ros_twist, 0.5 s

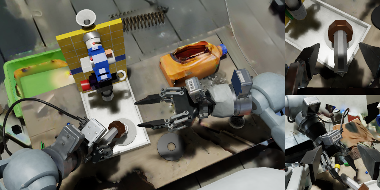R 330 -63 272, 25 97 -5, 95 -25 -19, 56. L 358 27 126, 31 -52 -79, -89 -46 -4, 60. Camera 100 30 984, 35 -15 -92, -39 -92 0

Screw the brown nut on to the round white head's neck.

right_twist: {linear: {x: 0.000, y: 0.000, z: 0.000}, angular: {x: 0.00, y: 0.00, z: 0.00}}
right_gripper: {position: 0.057}
left_twist: {linear: {x: -0.005, y: 0.004, z: -0.004}, angular: {x: -0.04, y: -0.06, z: 0.02}}
left_gripper: {position: 0.061}
